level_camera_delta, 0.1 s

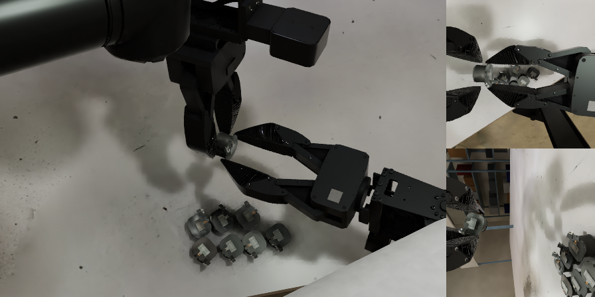R 15 666 218, -88 25 40, -43 -8 -90, 35. L -8 664 230, 7 91 -41, -46 -34 -82, 36. Camera 827, 0 95 31, 100 0 0

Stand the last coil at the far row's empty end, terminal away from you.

R501502498492501498490 L482488515501499500501
